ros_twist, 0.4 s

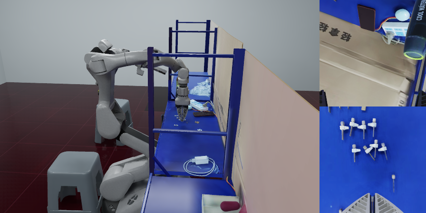R 500 65 38, 0 -1 -100, 100 -5 0, 3. L 350 341 305, 92 1 -38, -14 94 -32, 119. Camera 550 -1761 798, -11 93 -34, 99 11 0

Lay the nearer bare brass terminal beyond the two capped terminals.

right_twist: {linear: {x: -0.029, y: -0.059, z: -0.034}, angular: {x: 0.00, y: -0.01, z: 0.10}}
right_gripper: {position: 0.001}
left_twist: {linear: {x: 0.000, y: 0.000, z: 0.000}, angular: {x: 0.00, y: 0.00, z: 0.00}}
left_gripper: {position: 0.119}
